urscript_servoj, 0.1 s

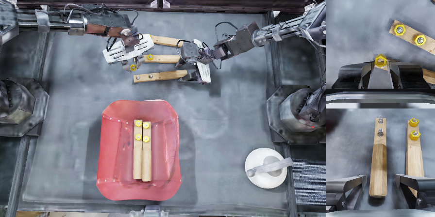R joints -37 15 43 101 31 -138, 147 -76 20, -11 72 -68, 99 17 1, 46. L joints 21 18 11 -1 62 -95, 140 82 66, -1 1 -100, 43 -90 -1, 18. Camera -246 -27 831, 30 1 -95, 3 -100 0
servoj([-0.6420, 0.2690, 0.7553, 1.7567, 0.5490, -2.4022]) # right
rq_move(66) # right
servoj([0.3708, 0.3075, 0.1858, -0.0120, 1.0779, -1.6585]) # left
rq_move(180) # left

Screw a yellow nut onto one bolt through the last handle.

servoj([-0.7418, 0.3249, 0.8672, 2.0429, 0.7983, -2.7387]) # right
rq_move(255) # left
